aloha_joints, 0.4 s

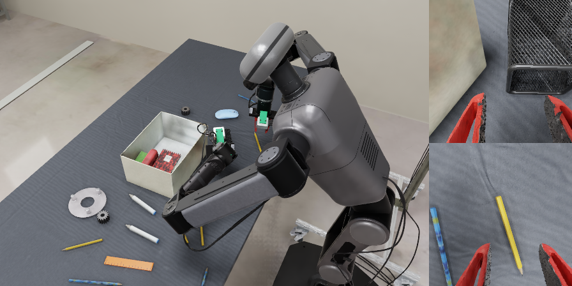R joints 17 115 -22 -26 -84 -14, 199 -251 118, 0 14 -99, 95 29 4, 36. L joints -1 161 -51 78 68 -51, 319 -88 90, 40 -65 -64, -85 -52 0, 37. Camera -111 867 1127, 31 -66 -69, -91 -42 0
[-0.014, 2.803, -0.899, 1.363, 1.194, -0.893, 0.42, 0.295, 2.009, -0.387, -0.460, -1.467, -0.246, 0.40]

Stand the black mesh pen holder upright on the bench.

[-0.006, 2.806, -0.904, 1.366, 1.192, -0.888, 0.40, -0.022, 1.772, -0.279, -0.773, -1.524, -0.393, 0.40]
